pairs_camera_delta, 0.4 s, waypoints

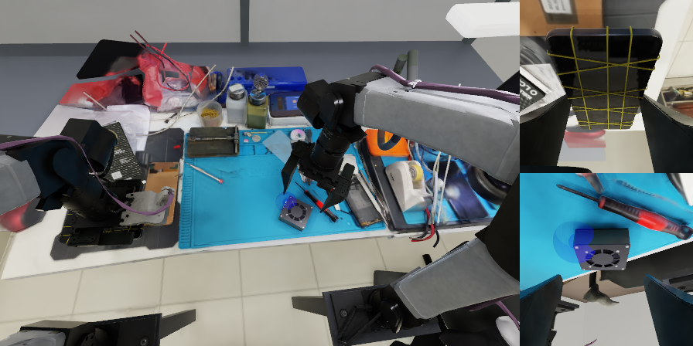R 102 53 517, -13 60 79, 89 43 -18, 87. L -322 104 482, -6 48 87, 7 87 -48, 74. Camera 543, 6 -47 -88

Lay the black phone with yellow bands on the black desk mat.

R: position x=+0 y=+1 z=+3 rotation rx=+0.0 ry=-0.2 rz=-0.3 grip=-8 | L: position x=-3 y=+0 z=+1 rotation rx=-0.2 ry=-0.4 rz=+0.2 grip=-41
